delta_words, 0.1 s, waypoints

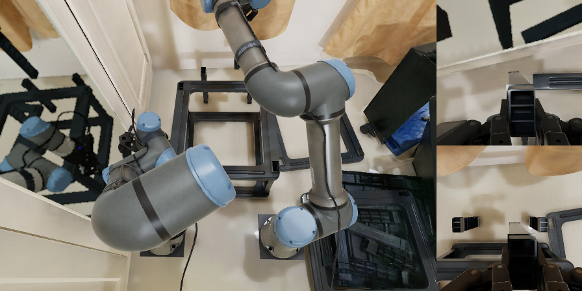R 79 705 952, 0 98 21, 100 0 -2, 27. L -327 961 409, -31 94 -12, 15 17 97, 27. Camera 1245, -2 88 47, 100 2 0

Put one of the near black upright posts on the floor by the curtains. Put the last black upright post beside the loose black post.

R right 0 tipaway 0 close 26 L cw 1 close 26
